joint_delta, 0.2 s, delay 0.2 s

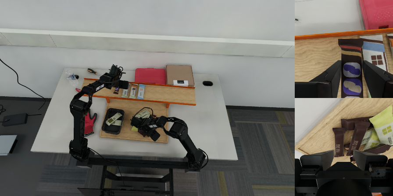R joints 61 127 64 -25 19 101, 219 -53 103, 30 -12 -94, 63 77 10, 45. L joints -17 125 89 -25 -6 -9, 508 201 235, 51 -5 -86, -10 -99 0, 27. Camera -164 -39 1213, 51 1 -86, 7 -100 3

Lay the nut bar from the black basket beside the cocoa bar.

R502504490510493517499 L499530521506485476486
